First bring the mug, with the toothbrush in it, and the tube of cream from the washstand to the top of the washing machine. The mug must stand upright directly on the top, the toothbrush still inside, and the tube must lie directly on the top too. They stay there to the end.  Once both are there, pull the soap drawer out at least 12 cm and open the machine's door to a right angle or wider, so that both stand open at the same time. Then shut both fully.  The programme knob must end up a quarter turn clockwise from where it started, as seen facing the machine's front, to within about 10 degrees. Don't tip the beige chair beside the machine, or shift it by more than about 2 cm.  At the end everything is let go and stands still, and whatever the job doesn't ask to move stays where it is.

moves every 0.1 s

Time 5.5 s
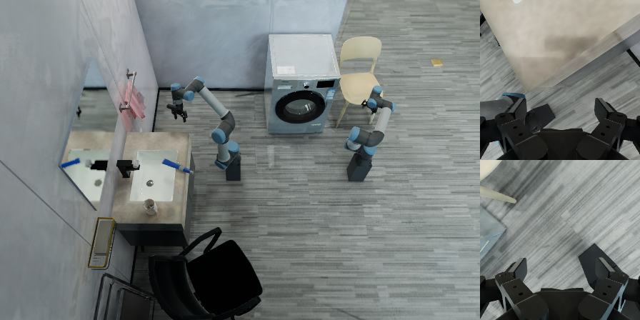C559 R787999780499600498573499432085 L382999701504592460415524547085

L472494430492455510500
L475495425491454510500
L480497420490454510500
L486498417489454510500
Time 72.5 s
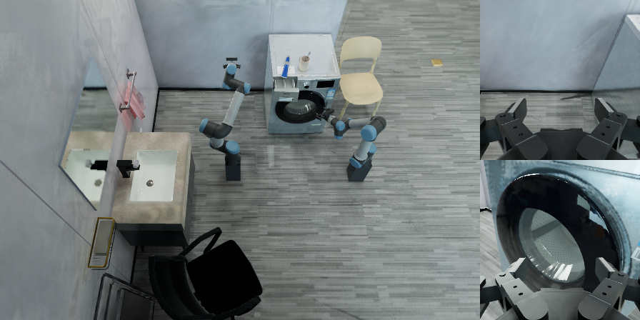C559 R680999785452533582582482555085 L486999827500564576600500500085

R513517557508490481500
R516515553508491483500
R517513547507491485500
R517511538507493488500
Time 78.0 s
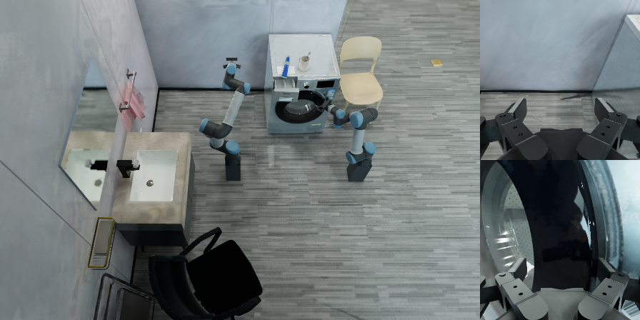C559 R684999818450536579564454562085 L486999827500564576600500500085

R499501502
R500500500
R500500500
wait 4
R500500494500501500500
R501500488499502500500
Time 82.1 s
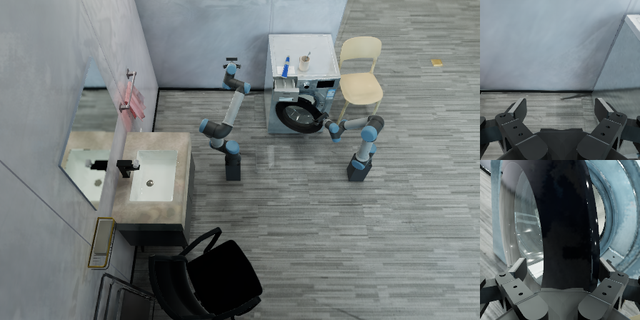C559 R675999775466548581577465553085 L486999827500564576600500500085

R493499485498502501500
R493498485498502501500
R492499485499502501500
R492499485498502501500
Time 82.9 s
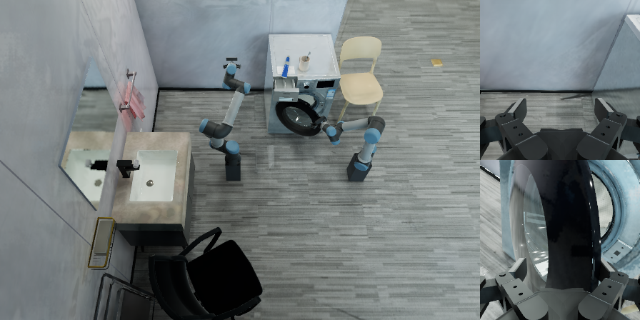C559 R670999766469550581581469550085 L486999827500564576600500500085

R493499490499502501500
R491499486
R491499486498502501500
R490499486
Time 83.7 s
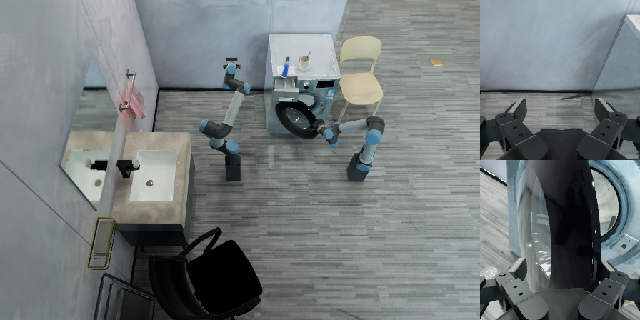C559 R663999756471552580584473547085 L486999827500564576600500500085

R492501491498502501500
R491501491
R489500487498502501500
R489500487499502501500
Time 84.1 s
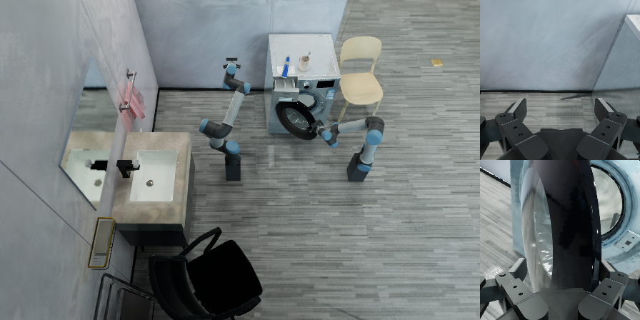C559 R660999753473553580585475546085 L486999827500564576600500500085

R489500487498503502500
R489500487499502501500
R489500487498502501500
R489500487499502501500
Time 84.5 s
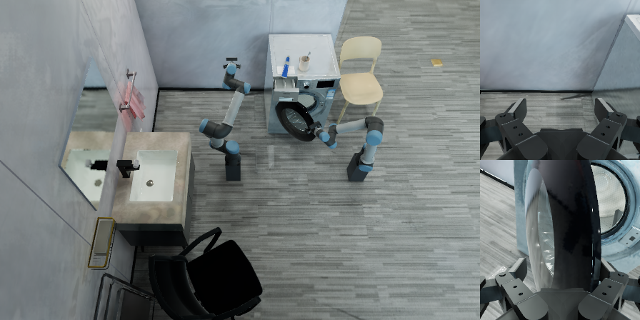C559 R656999748474554580587477544085 L486999827500564576600500500085

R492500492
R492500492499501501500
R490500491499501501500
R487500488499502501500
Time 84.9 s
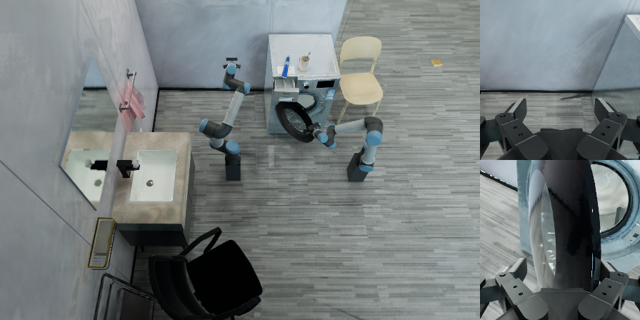C559 R653999745475555580588479542085 L486999827500564576600500500085

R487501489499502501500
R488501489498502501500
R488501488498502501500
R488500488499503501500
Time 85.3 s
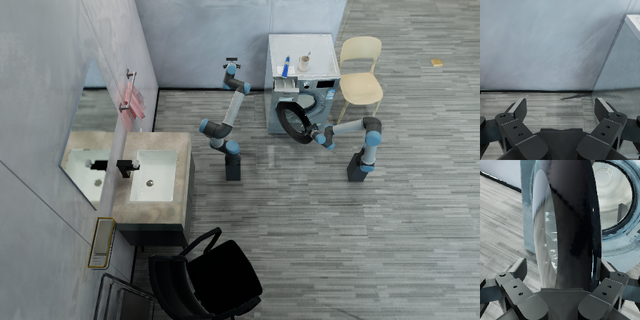C559 R648999741476556579590481540085 L486999827500564576600500500085

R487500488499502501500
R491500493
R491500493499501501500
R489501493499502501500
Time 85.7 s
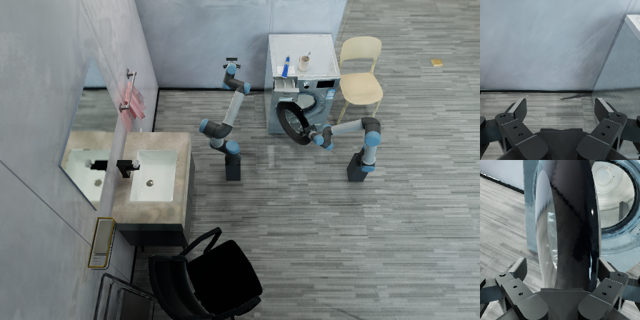C559 R645999738477556579591483538085 L486999827500564576600500500085

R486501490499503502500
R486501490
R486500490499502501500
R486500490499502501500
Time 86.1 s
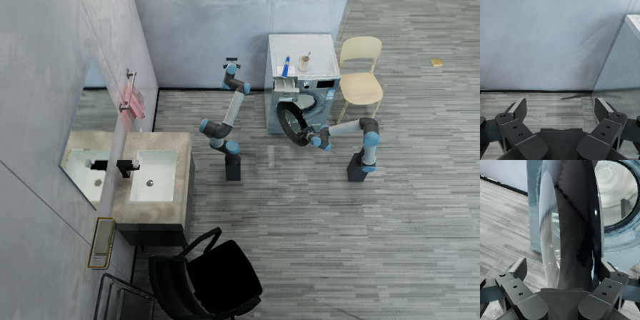C559 R640999735478557579592485536085 L486999827500564576600500500085

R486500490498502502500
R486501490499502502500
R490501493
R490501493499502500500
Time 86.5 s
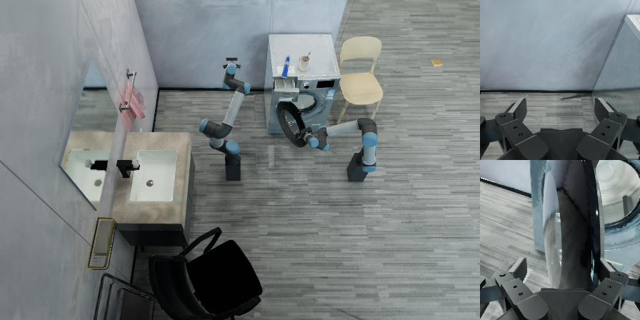C559 R635999732479557579593487534085 L486999827500564576600500500085

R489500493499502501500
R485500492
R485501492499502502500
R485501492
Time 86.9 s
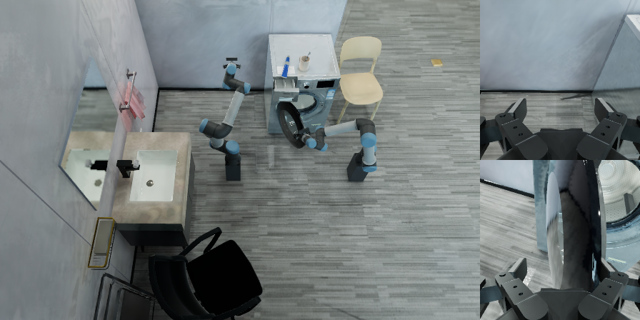C559 R631999730480558579594489532085 L486999827500564576600500500085

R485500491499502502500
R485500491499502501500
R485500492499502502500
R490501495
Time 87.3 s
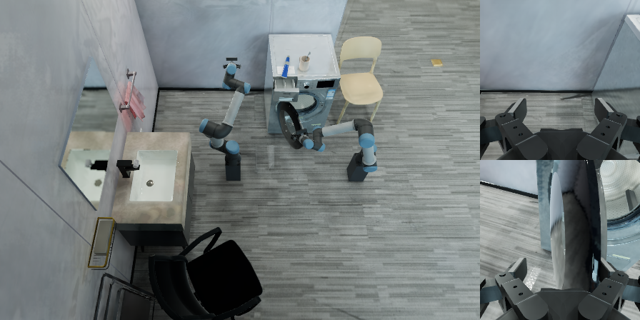C559 R625999727481558579595492529085 L486999827500564576600500500085

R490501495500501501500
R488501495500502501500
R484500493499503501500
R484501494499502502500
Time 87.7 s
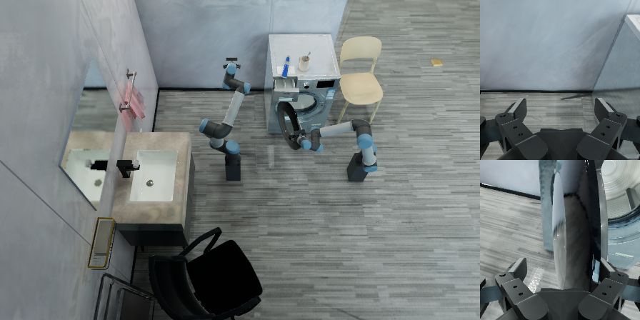C559 R621999725482558579596494527085 L486999827500564576600500500085

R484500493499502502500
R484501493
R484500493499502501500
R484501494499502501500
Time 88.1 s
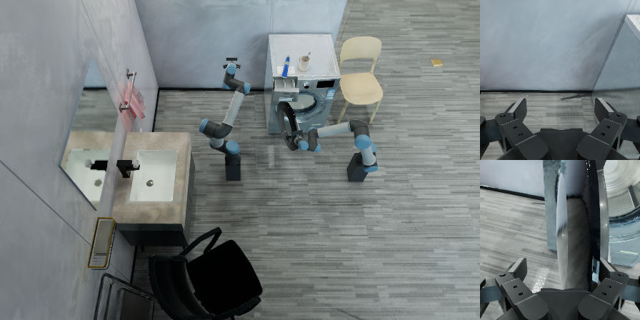C559 R615999723482559579597496525085 L486999827500564576600500500085

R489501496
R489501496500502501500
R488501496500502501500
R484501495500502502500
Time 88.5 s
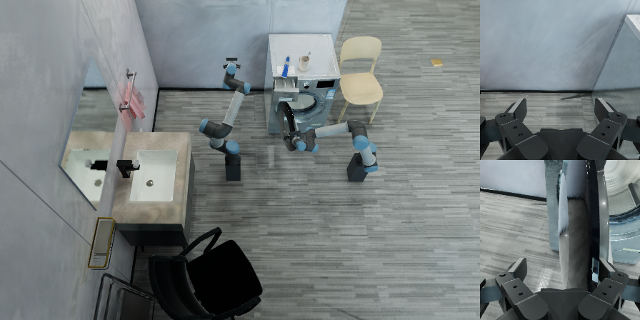C559 R611999722483559579597498522085 L486999827500564576600500500085

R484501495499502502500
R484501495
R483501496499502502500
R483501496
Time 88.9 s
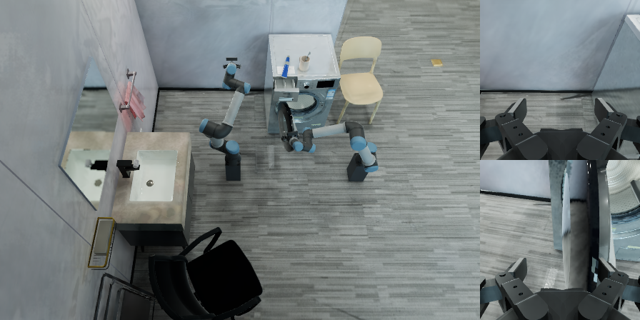C559 R605999721483559579598500520085 L486999827500564576600500500085

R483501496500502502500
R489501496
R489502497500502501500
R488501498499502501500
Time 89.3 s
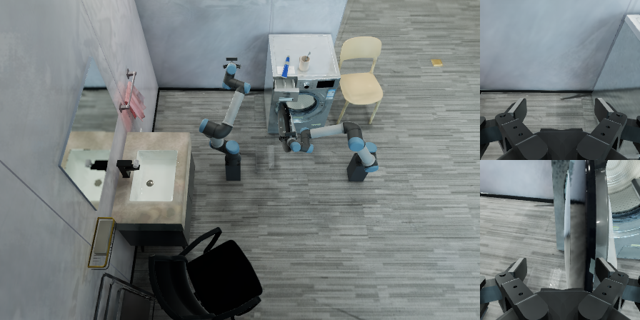C559 R601999720484559579598502518085 L486999827500564576600500500085

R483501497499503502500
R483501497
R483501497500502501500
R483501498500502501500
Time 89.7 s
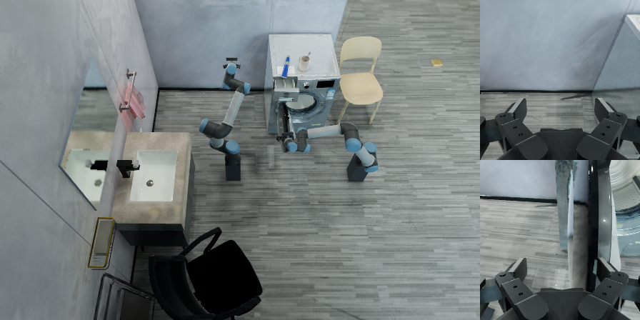C559 R595999719485559579599504515085 L486999827500564576600500500085

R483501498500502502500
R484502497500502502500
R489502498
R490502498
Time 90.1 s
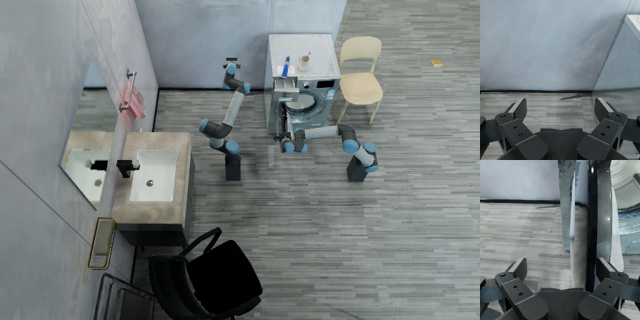C559 R590999719486559580599507513085 L486999827500564576600500500085

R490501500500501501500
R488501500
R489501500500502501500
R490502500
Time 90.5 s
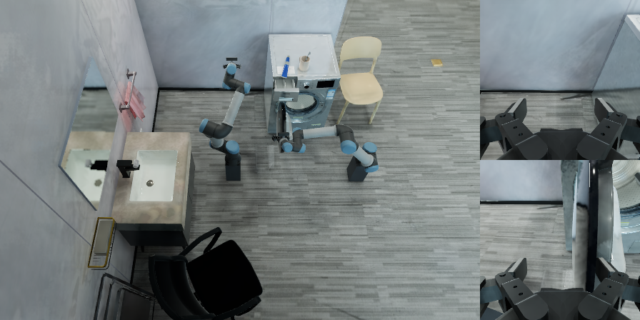C559 R586999719486558580599508511085 L486999827500564576600500500085

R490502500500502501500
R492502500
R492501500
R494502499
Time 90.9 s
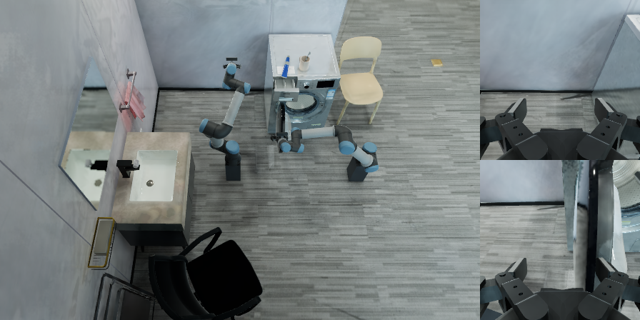C559 R583999719487558580599509510085 L486999827500564576600500500085

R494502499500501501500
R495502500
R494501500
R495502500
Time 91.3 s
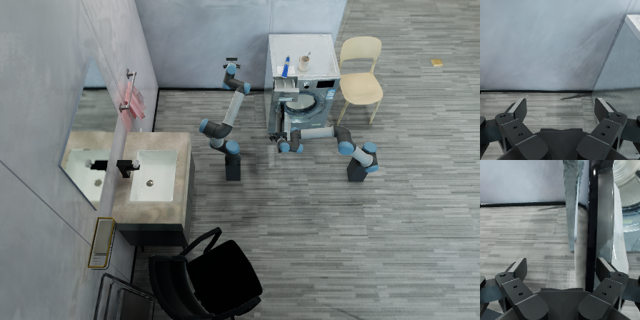C559 R581999719487558580599510509085 L486999827500564576600500500085

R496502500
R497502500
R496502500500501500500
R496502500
